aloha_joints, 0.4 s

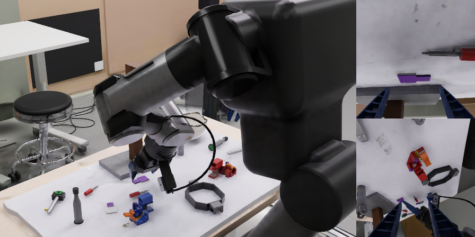R joints -24 -66 23 -82 -107 79 26, 323 -251 159, -6 65 -76, -90 29 32, 38. L joints -56 31 -84 -92 -166 -62 3, 425 47 34, 54 -10 -83, 17 99 0, 67. Camera -554 884 768, 65 -65 -40, -71 -70 0
[-0.971, 0.542, -1.468, -1.609, -2.897, -1.075, 0.051, 0.66, -0.419, -1.149, 0.400, -1.427, -1.872, 1.384, 0.454, 0.38]

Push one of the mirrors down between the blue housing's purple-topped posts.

[-0.991, 0.521, -1.497, -1.552, -2.888, -1.035, 0.038, 0.67, -0.419, -1.149, 0.400, -1.427, -1.872, 1.384, 0.454, 0.38]
